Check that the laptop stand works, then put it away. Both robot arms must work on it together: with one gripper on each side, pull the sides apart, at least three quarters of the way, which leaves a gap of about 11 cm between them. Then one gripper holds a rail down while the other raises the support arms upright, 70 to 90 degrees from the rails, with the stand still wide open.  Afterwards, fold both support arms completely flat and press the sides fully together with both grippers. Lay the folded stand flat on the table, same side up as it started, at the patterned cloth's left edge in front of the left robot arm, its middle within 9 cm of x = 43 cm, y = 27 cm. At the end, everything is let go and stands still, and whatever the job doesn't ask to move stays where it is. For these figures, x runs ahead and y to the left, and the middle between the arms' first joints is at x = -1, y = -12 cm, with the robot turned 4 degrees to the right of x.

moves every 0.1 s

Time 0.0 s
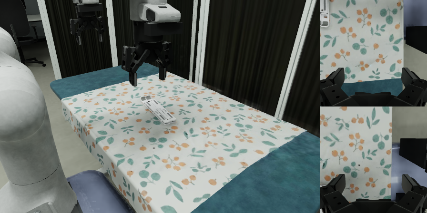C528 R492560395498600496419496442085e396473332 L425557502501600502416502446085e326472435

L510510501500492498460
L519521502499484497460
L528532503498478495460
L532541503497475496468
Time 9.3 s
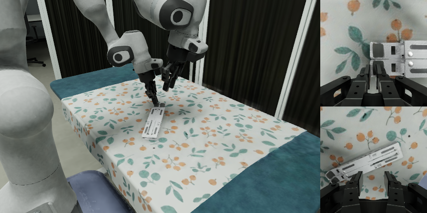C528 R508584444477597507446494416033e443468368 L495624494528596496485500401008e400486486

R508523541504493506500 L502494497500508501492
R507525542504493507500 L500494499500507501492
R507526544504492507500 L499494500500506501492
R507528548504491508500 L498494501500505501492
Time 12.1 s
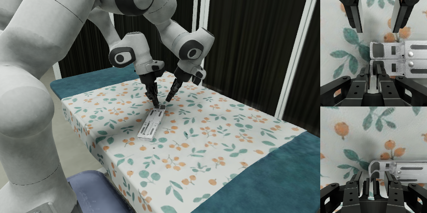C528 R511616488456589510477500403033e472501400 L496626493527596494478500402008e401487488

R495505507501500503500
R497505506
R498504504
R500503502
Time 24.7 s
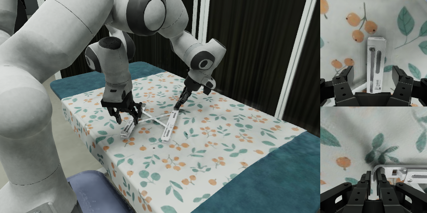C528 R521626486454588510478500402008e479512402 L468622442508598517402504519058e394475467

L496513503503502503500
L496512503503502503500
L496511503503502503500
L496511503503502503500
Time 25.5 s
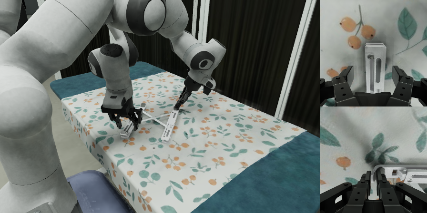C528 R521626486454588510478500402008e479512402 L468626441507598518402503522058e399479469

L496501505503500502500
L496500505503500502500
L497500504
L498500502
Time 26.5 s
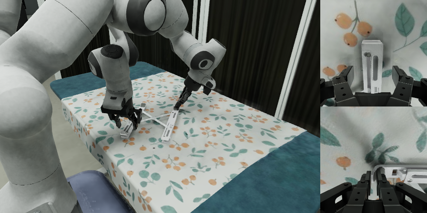C528 R521626487454588510478500402008e479512402 L467627442505598520402501522058e399479469

L502498499498499500460
L501498499498499500460
L499499499498499501460
L499499499498499501461
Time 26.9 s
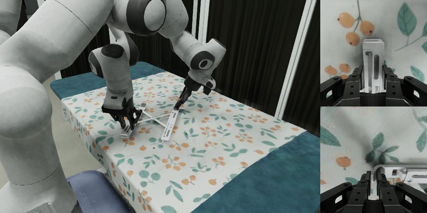C528 R521626487454588510478500402008e479512402 L468626442506598520402501522026e399479469

L498499499498499501474
L498499499498499501473
L498499499498500501473
L498499500
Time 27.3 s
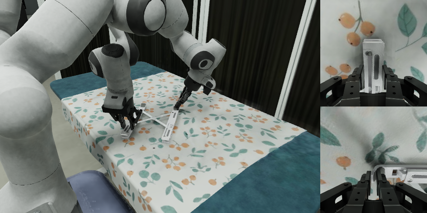C528 R521626487454588510478500402008e479512402 L468626442505598520402501521026e399479469

hold
hold
L498501500
L498501500
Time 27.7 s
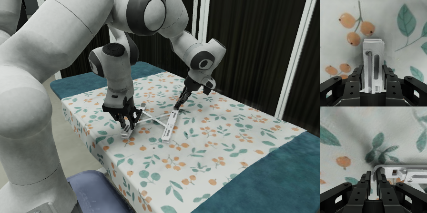C528 R521626486454588510478500402008e479512402 L468626442505598519402501521026e398478469

L498501500
L498499500499500500490
L498497500497500501490
L499491501493500501490
L499485501490500502490
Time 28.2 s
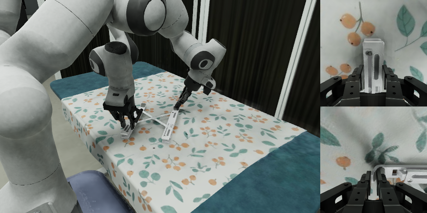C528 R521626486454588510478500402008e479512402 L468625442503599516402500521026e398478470

L499478503487500502490
L499473505485501502490
L498469508484501502490
L497467510483501502490
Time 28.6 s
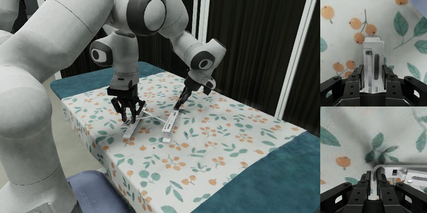C528 R521626486454588510478500402008e479512402 L469618443498600495402500521026e391476476

L497468512483500502490
L498469514484501503490
L499470515484501503490
L502471514483500504490
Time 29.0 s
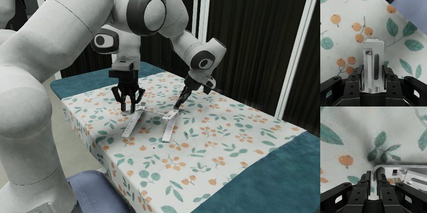C528 R521625487453588511478501403008e479512402 L468609447495597476402501521026e383475483

R500502497 L506471514480500504490
R500503497 L510471515478500505490
R500503496 L512471517477499505490
R500503496 L513472519476499505490
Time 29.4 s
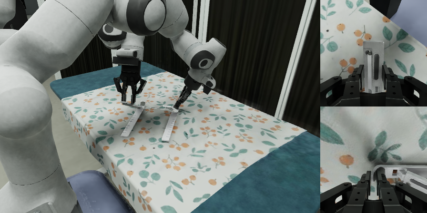C528 R521625488453588512477501403008e479512402 L469601452491590458402500522026e378478494

R500503496 L512474521476499505490
R500503496 L512476522477499505490
R500503496 L512478524477499505490
R500502497 L512480525477499505490
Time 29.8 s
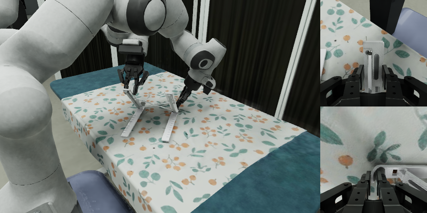C528 R521625487453588511477500403008e479512402 L470594458487578438402501521026e375486506

R500502497 L513482527477499505490
R501501498 L513484528478499506490
L514486530478500506490
L514489529478500506490
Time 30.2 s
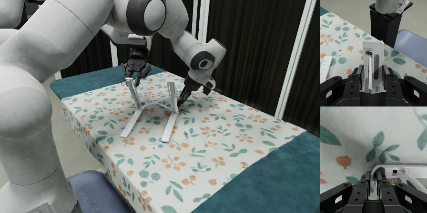C528 R521626487453588511477500403008e479512402 L472589467484561423402501521026e375496516

L513493521484500505490
L513496519486500504490
L513498517489501504490
L512498517490501504490
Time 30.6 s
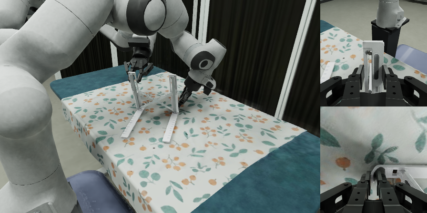C528 R521626486454588510478500402008e479512402 L473587472483548414402501520026e376505522

R499499502 L511498515492501504490
R499499502 L510499513493501504490
R499499502 L509500512494501503490
R499499502 L508500512494501503490
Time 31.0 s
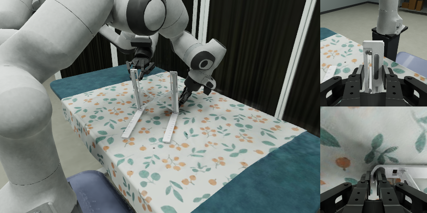C528 R521626486454588510478500402008e479512402 L475586475482540410402501520026e378511525

R499499502 L508501512494501503490
R499499502 L508501512494501503490
R499499502 L508501510496501503490
L507502507498502502490
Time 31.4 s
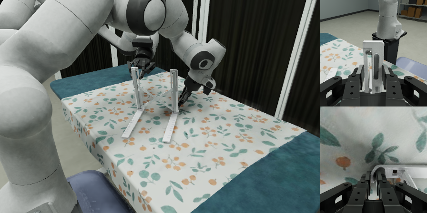C528 R521626486454588510478500402008e479512402 L475586478482534408402501519026e379514526

L506502504
L506502502
L505502501
L504502501
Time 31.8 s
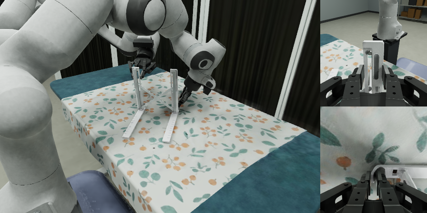C528 R521626487454588510478500402008e479512402 L476586479482533407402502520026e380515526

L503502502
L501502502
L499502501
L498502501
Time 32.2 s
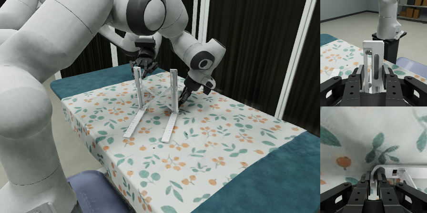C528 R521626487454588510478500402008e479512402 L478586479481534408402501521026e382516526

L497502501
L497502501
L497502500
L497502500
L497502500
L496503497503500501490
L496503494505500501490
L495504489508500500490
L494505484512500499490
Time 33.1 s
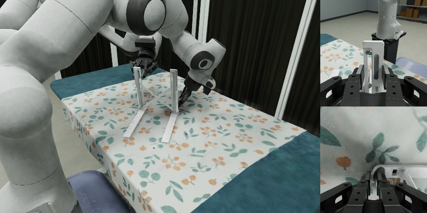C528 R521626487454588510478500402008e479512402 L477586478480534408402501521026e382515525

L492506477516499498490
L490508473520499497490
L486510469524500496490
L483512467526500496490
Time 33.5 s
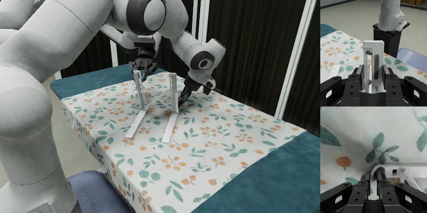C528 R521626487454588510478500402008e479512402 L478587472482547414402501521026e380508522

L482514467527500496490
L481516468527500496490
L480518469527500496490
L480519471526500496490
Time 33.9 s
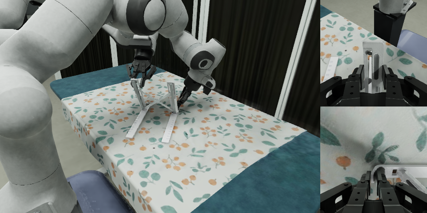C528 R521626487454588510478500402008e479512402 L477591463485565426402501521026e379496515

L480521472526500496490
L480523474526500496490
L480525475526500496490
L481526476526500496490
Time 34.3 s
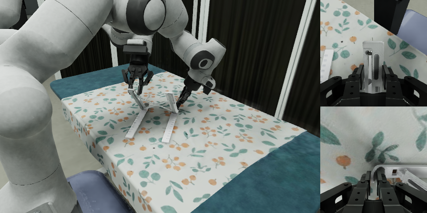C528 R521625487454588510479500402008e479512402 L475595456488579439402501521026e378487506

L482528477527500496490
L483529478527500496490
L484531480527500496490
L484531482527500496490
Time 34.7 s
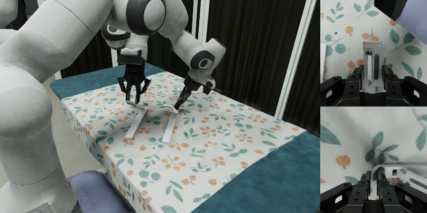C528 R521625486453588510479500402008e479512402 L473602449493591460402501520026e381479493

L485533484527501495490
L485533486526501495490
L486533489526501495490
L486532491525500495490
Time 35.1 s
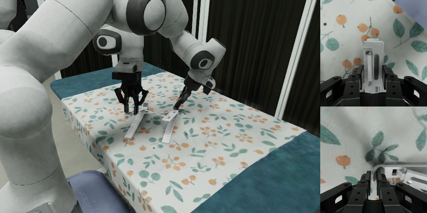C528 R521625486454588510479500402008e479512402 L472612444497599483402500521026e387475479

L487530493523500495490
L488527495520500495490
L490523497517500495490
L491520498515500495490
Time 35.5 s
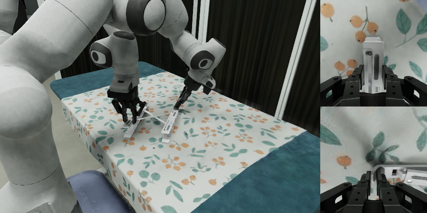C528 R521625487454588510479500402008e479512402 L470620442500600505402499521026e394476471

L493516498512500496490
L495514497509500496490
L496512497507500497490
L498511497506500497490
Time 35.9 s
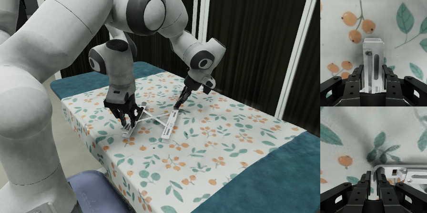C528 R521625487454588511478501402008e479512402 L468624443503599516402500522026e397477467

L499510496506500497490
R500501498 L500509496505500498490
R500501498 L501508496505500498490
R500501498 L501508496504500498490
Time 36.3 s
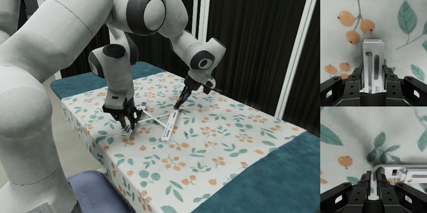C528 R521625487454588511478500402008e479512402 L468626443505598521402500522026e399478465

R499501498 L500510496504500498490
R499501498 L499511496503499499490
R499501499 L499510496
L499510496
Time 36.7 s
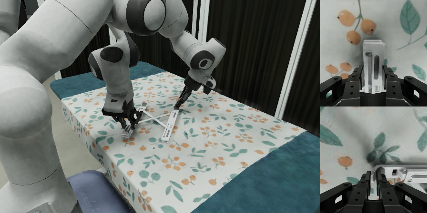C528 R521625487454588511478500402008e479512402 L469626442507596526402501522026e400478464

L498508497499499500535
L498506497499499500535
L498503497499499500535
L499501496499500500525
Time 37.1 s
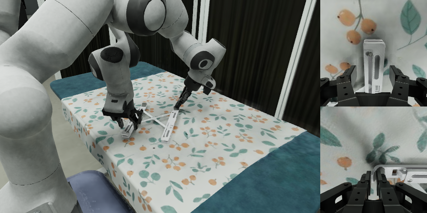C528 R521626487454588511478500403008e479512402 L469627443506596526402501521056e400478464

L498493496499500500512
L498485496
L497474500498499500500
L497464506498498500500
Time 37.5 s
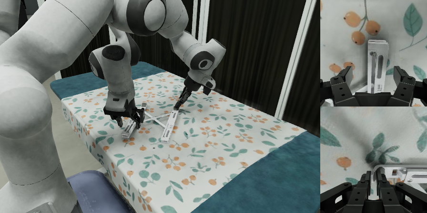C528 R521626487454588511478500403008e479512402 L470625442506597525402501519062e399478463

L497462517497492498500
L496464526496486496500
L493472532494481495472
L491479532493479495472
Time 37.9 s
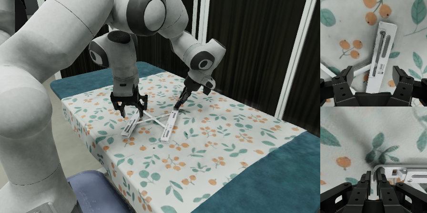C528 R521626487454588510478500403008e479512402 L473616447505597523400504505059e392474462

L492485531491479494475
L493488530491479493491
L495491530491479493500
L496492532491478493500
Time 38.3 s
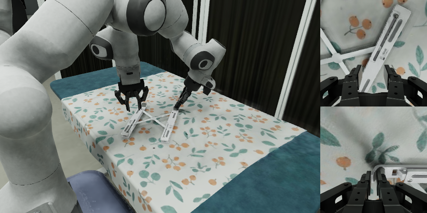C528 R521626487454588510478500403008e479512402 L473612457504599515403508478034e387472464

L496493532491477492500
L497493532492477492500
L497494532492476492500
L497494532493476492500
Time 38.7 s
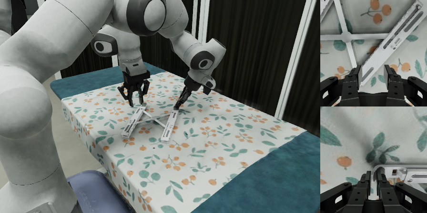C528 R521626487454588511478500402008e479512402 L475612467507600507411509454034e386471466

L497495531493475492500
L498495531493475492500
L498497531493474492500
L499498531493474492500
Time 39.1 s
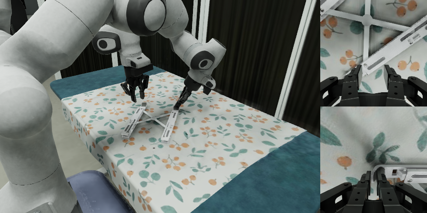C528 R521626487454588511478500402008e479512402 L476611477511599502426509433034e385472469

L499501531493474492500
L500504530492474492500
L501508530492474492500
L502513529492474492500
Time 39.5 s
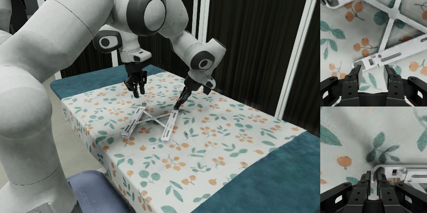C528 R521626487454588511478500402008e479512402 L477610485516599499444508418034e385472471

L502518526492475492500
L502520522492478493500
L502519517493481494500
L503518511495485495500
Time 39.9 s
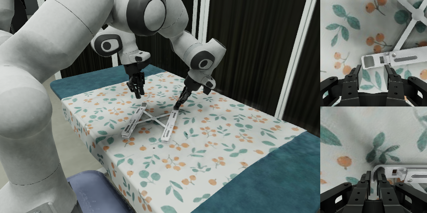C528 R521626487454588511478500402008e479512402 L477615493521598496464504407034e387474477

L504515508496488495500
L504512505497491496500
L504511504498492496500
L504510505498493496500
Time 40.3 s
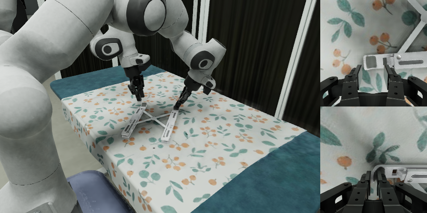C528 R521626487454588511478500402008e479512402 L477619494523597494473501404034e389476480

L504510506498493496500
L504510505499493496500
L503508505499494496500
L503506504500496497500
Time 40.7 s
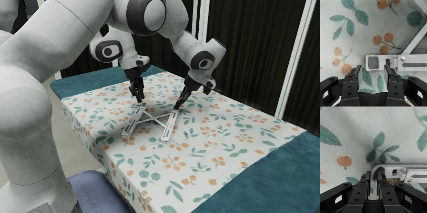C528 R521626487454588511478500402008e479512402 L478622495524597494477500403034e391478482

L503503502500497497500
L503501502500498497500
L503500502500498497500
L503500502500498497500
